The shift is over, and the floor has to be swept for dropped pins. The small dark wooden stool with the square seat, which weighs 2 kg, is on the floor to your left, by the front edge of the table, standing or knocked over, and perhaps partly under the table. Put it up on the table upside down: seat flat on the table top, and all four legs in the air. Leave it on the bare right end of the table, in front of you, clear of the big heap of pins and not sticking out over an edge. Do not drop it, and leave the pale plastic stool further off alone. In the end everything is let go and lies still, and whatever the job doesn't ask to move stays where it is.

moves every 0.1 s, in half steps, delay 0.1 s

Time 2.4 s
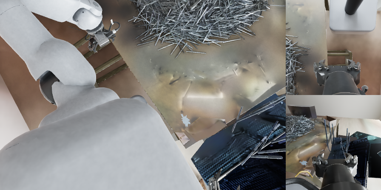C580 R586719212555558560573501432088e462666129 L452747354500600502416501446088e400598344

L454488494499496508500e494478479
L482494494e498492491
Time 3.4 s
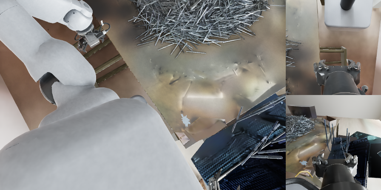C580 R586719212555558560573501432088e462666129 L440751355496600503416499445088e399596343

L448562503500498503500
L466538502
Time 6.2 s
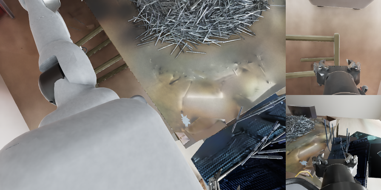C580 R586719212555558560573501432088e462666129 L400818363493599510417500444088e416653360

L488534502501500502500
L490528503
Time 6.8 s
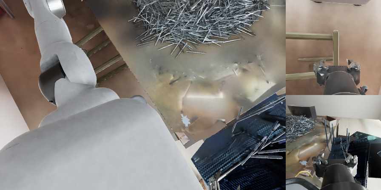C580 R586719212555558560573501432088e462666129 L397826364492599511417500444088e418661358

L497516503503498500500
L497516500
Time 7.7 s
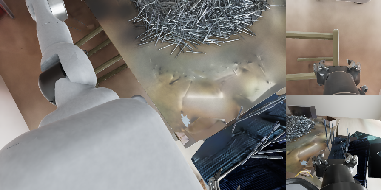C580 R586719212555558560573501432088e462666129 L397829364492599511418500443088e418666356

L493566514495500497500
L487566516496502498500
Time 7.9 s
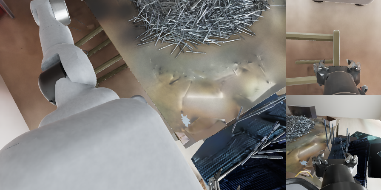C580 R586719212555558560573501432088e462666129 L397835364494600508418500443088e420672354

L491560518
L487538516
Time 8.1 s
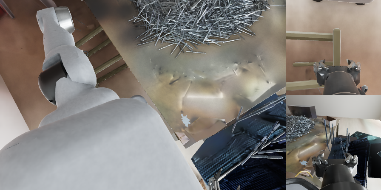C580 R586719212555558560573501432088e462666129 L397842365496600506418500443088e421679349

L490530513
L492530509
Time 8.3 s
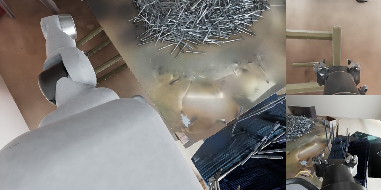C580 R586719212555558560573501432088e462666129 L396846366495600507418500443088e422684346

L497528505
L497522505
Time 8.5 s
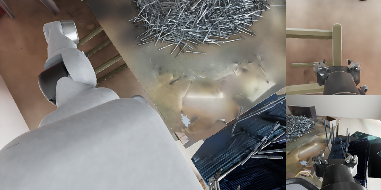C580 R586719212555558560573501432088e462666129 L396850366495600506418500443088e423689342

L494516508
L495514504
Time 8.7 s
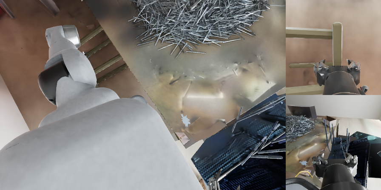C580 R586719212555558560573501432088e462666129 L396851367495600507418500443088e424692339

L495514504
L497514505
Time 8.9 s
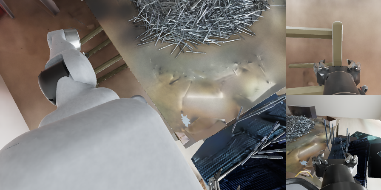C580 R586719212555558560573501432088e462666129 L396853367495600507418500443088e424694337

L497514505
L497510505
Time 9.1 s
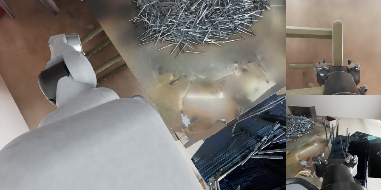C580 R586719212555558560573501432088e462666129 L396854367495600506418500443088e425697334

L495504504500500500460
L495498504500500500460
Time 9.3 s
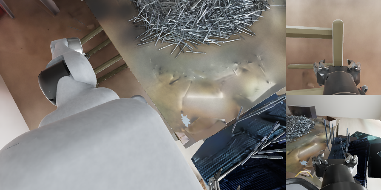C580 R586719212555558560573501432088e462666129 L396855367495600506418500443082e425699331

L495498504500500500460
L498500501500500500460
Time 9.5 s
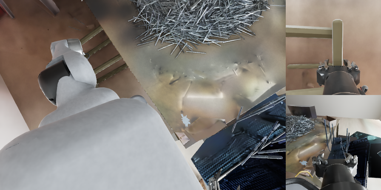C580 R586719212555558560573501432088e462666129 L395855367496600506418500443052e425699330

L498500501500500500460
L500500500500500500466
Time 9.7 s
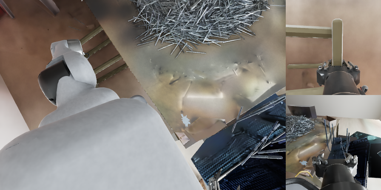C580 R586719212555558560573501432088e462666129 L395855367495600506418500443032e425700330

L503500503500500500470
L503500503500500500470
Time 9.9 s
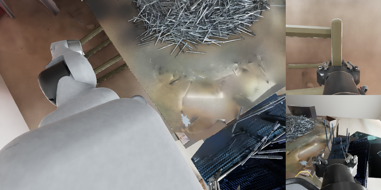C580 R586719212555558560573501432088e462666129 L395855367495600506418500443030e425700330

L503500503500500500470
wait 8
L501492502
L501486502
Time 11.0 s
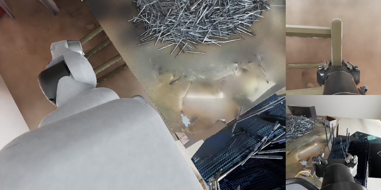C580 R586719212555558560573501432088e462666129 L395855367495600506418500443030e425698331

L493476498500502500490
L478468505498506501490
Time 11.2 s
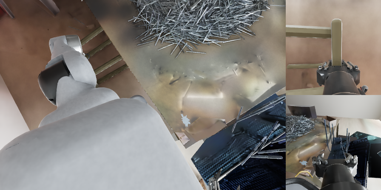C580 R586719212555558560573501432088e462666129 L396854365496600505418499443030e424696334

L458458506500510503490
L448452509501512504490
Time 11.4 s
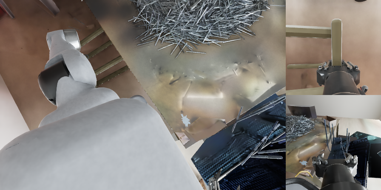C580 R586719212555558560573501432088e462666129 L394852363495600504416498446030e423692338

L430446500498514507490
L417444490495518507490
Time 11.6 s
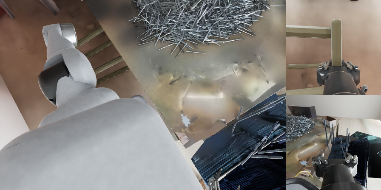C580 R586719212555558560573501432088e462666129 L389847362494600504414497450030e421688342

L417448487497518505490
L417454487498516507490
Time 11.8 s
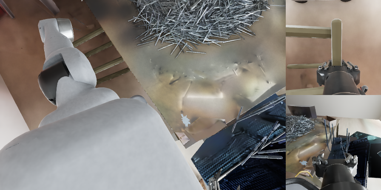C580 R586719212555558560573501432088e462666129 L383843360493600502411495456030e419684344

L420456491499516508490
L424456492499516508490
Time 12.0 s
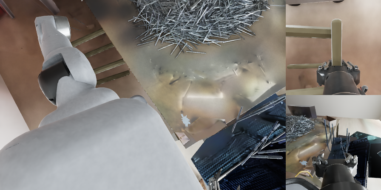C580 R586719212555558560573501432088e462666129 L376839357491600501408492461030e417681345

L422454494499516508490
L422452494501514507490
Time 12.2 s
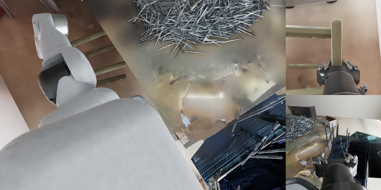C580 R586719212555558560573501432088e462666129 L370836355489599501406490466030e416679346

L411440490499518508490
L401428486499522508490
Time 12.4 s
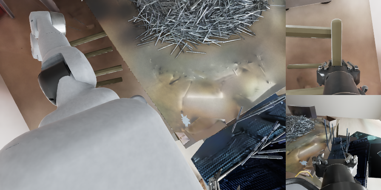C580 R586719212555558560573501432088e462666129 L364832354488599501405489471030e414676347

L398414486499522511490
L398406486499522511490
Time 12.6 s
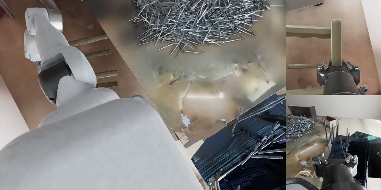C580 R586719212555558560573501432088e462666129 L357826352487599502403487479030e412673349

L414398490499522508490
L424392492499520506490
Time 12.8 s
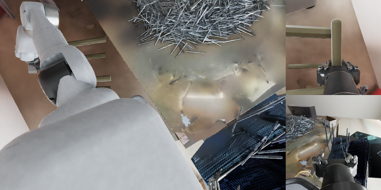C580 R586719212555558560573501432088e462666129 L349817350484599503402485487030e411667351

L434386495499518506490
L438382497501520507490
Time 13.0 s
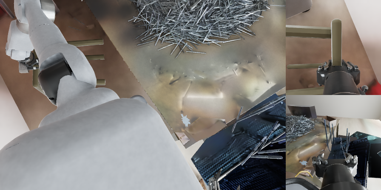C580 R586719212555558560573501432088e462666129 L344808349484599504401485494030e409661353

L446378497499520506490
L456376500500518503490
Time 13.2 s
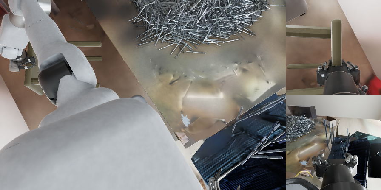C580 R586719212555558560573501432088e462666129 L341798349484599506401484502030e409653356

L466376502500516503490
L470374504500516503490
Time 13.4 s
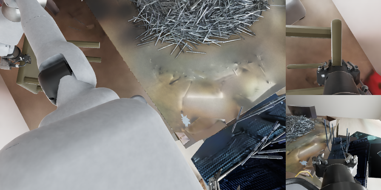C580 R586719212555558560573501432088e462666129 L339784349486599507402485510030e409643358

L479374506500516503490
L489376509501516502490
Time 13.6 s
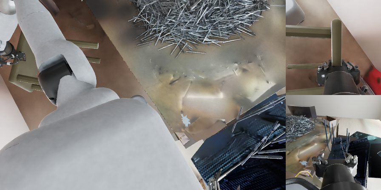C580 R586719212555558560573501432088e462666129 L338776349486599507402485515030e409636359

L499378511500514500490
L507378512499514498490
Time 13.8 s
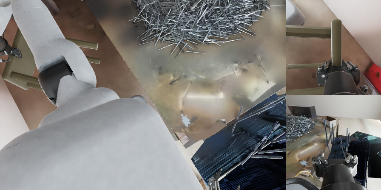C580 R586719212555558560573501432088e462666129 L340765350488599508403486521030e410626360

L515382516500514497490
L524386519500514497490
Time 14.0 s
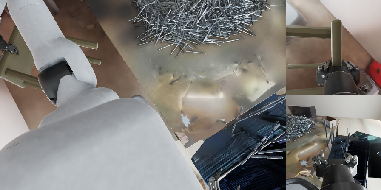C580 R586719212555558560573501432088e462666129 L343751351491599508404489527030e412613359

L531388519500514497490
L537388516499512498490
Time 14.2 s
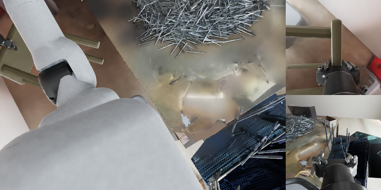C580 R586719212555558560573501432088e462666129 L346744352493599508405491531030e415605358

L544394516499512498490
L551400518499512498490
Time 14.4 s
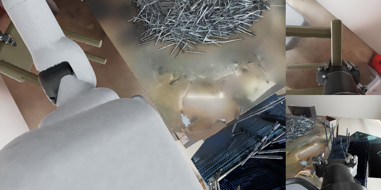C580 R586719212555558560573501432088e462666129 L353732354495600508407493536030e420593355

L559406519499510498490
L564410518499510498490
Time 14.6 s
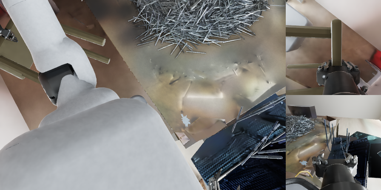C580 R586719212555558560573501432088e462666129 L358725355497600507408494539030e424586353

L573422520500508497490
L579430521499508498490
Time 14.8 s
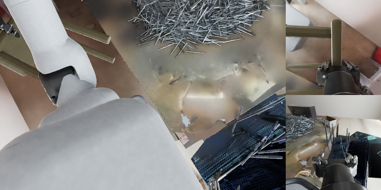C580 R586719212555558560573501432088e462666129 L365718357498600507409496542030e431579350

L575448519500506500490
L568462517
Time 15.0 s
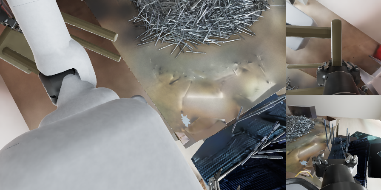C580 R586719212555558560573501432088e462666129 L374712358500600506410497544030e437573347

L561470515500504500490
L562474516
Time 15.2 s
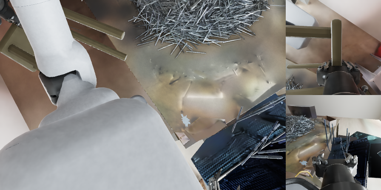C580 R586719212555558560573501432088e462666129 L381710359500600506411497545030e442569345

L565480516
L564482515
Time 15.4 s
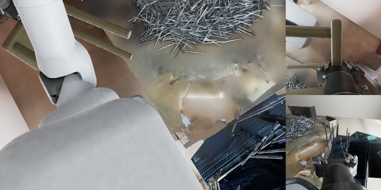C580 R586719212555558560573501432088e462666129 L390708361501600506411498546030e448565342

L565486514
L564490512
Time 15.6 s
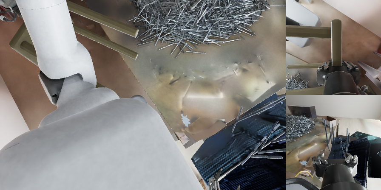C580 R586719212555558560573501432088e462666129 L397707362501600506411498546030e452563340

L559490512
L538492508
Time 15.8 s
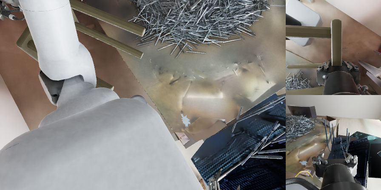C580 R586719212555558560573501432088e462666129 L402707362501600506411498546030e455562338

L528492508
L523492509
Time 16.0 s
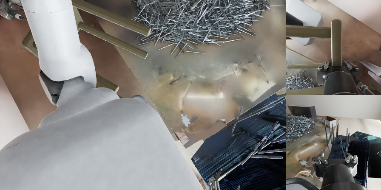C580 R586719212555558560573501432088e462666129 L407707362500600506411498546030e458560336

L526492510
L520494509
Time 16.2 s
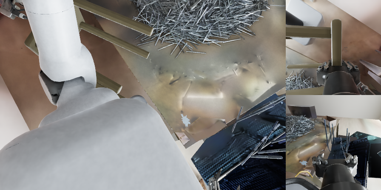C580 R586719212555558560573501432088e462666129 L409706363501600506411498546030e459560335

L511494507
L509494508
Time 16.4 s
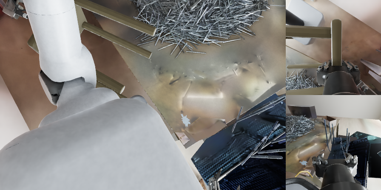C580 R586719212555558560573501432088e462666129 L411707363501600506411498546030e460559335

L510492510
L512492508
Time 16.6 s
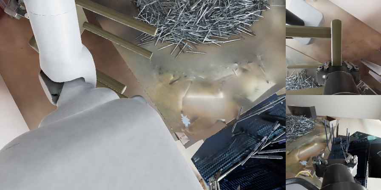C580 R586719212555558560573501432088e462666129 L413707363501600506411498546030e461559334

L512494508
L509494508
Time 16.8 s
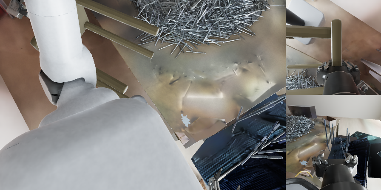C580 R586719212555558560573501432088e462666129 L414707363501600506411498546030e462559334

L502494509
L496492508
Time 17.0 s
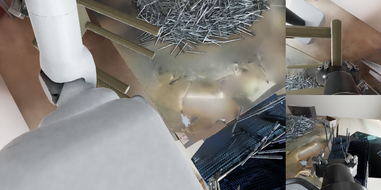C580 R586719212555558560573501432088e462666129 L415707363501600506411498546030e462559333

L494492508
L495492507
L495492507
L495494507
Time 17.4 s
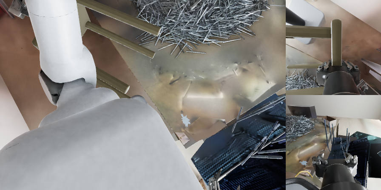C580 R586719212555558560573501432088e462666129 L415706363500600506412498547030e462558333

L497498505
hold
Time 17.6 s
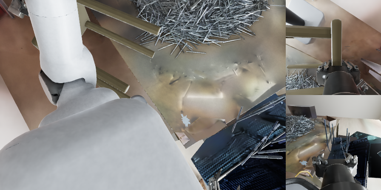C580 R586719212555558560573501432088e462666129 L415706363500600506412497546030e462558333

hold
hold
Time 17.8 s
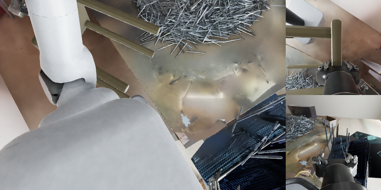C580 R586719212555558560573501432088e462666129 L415706364500600506412497546030e462558333

hold
L511500504e505496493
L543504514504500499490e507490484
L587506524507500496490e507480468
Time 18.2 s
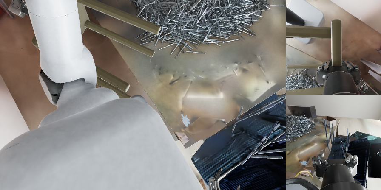C580 R586719212555558560573501432088e462666129 L416706364499600507411496546030e463558332

L633506523508502494490e505472452
L661502508504504492490e503468441
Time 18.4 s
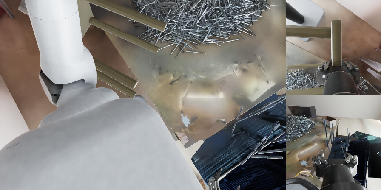C580 R586719212555558560573501432088e462666129 L424706367499600510411495544030e464556329

L671494482501506494490e504466432
L667488454497510497490e502468426
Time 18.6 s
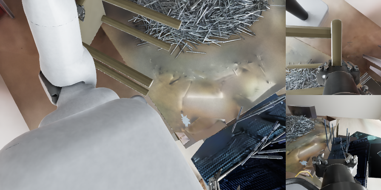C580 R586719212555558560573501432088e462666129 L440706368500599511410496544030e465553323

L649484430493514501490e499470423
L623482410489514506490e497474427
